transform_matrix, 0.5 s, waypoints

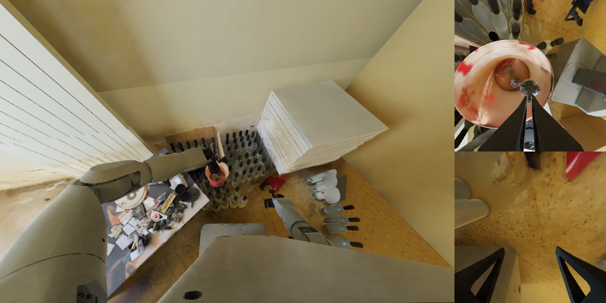R 323 -319 -153, 0 1 -100, 0 -100 -1, 89. L 491 123 155, -15 -25 -96, -89 -38 24, 8. Base. Camera 162 62 1003, 51 -1 -86, -1 -100 1
right matrix: 1.000 0.001 0.000 0.323 0.001 -1.000 0.006 -0.319 0.000 -0.006 -1.000 -0.153; gripper: 0.089
left matrix: 0.428 -0.891 -0.152 0.491 -0.889 -0.383 -0.252 0.123 0.166 0.243 -0.956 0.155; gripper: 0.008
base: 0.000 0.000 0.000

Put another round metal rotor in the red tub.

right matrix: 1.000 -0.003 0.005 0.323 -0.003 -1.000 0.004 -0.318 0.005 -0.004 -1.000 -0.153; gripper: 0.090
left matrix: 0.428 -0.891 -0.152 0.484 -0.889 -0.383 -0.252 0.129 0.166 0.243 -0.956 0.084; gripper: 0.000
base: 0.000 0.000 -0.001
